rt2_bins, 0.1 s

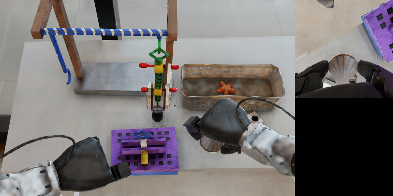R 316 -103 53, 0 6 -100, 44 90 5, 46, tips -23 70 126, -21 125 118, -53 60 57. L 214 120 86, 30 -4 -95, 18 -98 10, 70, tips 7 42 129, 8 122 134, 42 40 58. Camera -3 -1 702, 55 5 -83, 6 -100 -2

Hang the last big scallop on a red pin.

0 127 133 133 134 128 128 255 128 128 128 128 128 128 128 128 128 128 131 129 125 133 130 44 128 128 128 128 129 128 128 128 128
